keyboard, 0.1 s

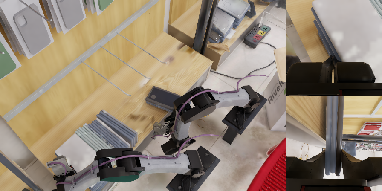R 154 1244 710, -33 14 93, 1 -99 15, 35. L -299 1210 396, -22 48 85, 92 -19 35, 0. Camera 1274, 0 84 54, 100 0 0

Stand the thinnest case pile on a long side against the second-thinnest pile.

R> a1 r12 s2 k1 j1 x35
